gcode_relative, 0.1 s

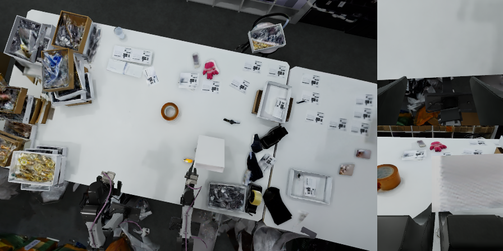R 502 -175 236, 100 3 6, 3 -100 3, 4. L 280 272 307, 48 -2 -88, -2 -100 1, 87. Camera 658 -103 1503, 5 2 -100, 23 -97 0

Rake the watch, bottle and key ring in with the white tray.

T1 G91 G1 X1.2 Y-1.8 Z-4.7 A0.0 B0.4 C0.0 S0.0
